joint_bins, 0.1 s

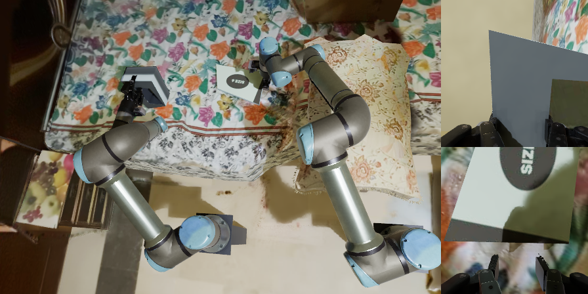R joints 114 -23 44 -115 -84 123, 730 148 46, 2 12 -99, 99 -14 0, 48. L joints 123 -36 96 -237 -131 -90, 648 718 286, 99 -15 -5, -6 -5 -100, 53. Camera -6 -6 1372, 28 26 -92, 7 -97 -25

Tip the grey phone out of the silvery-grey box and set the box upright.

128 128 128 128 128 128 141 128 129 127 126 128 127 36
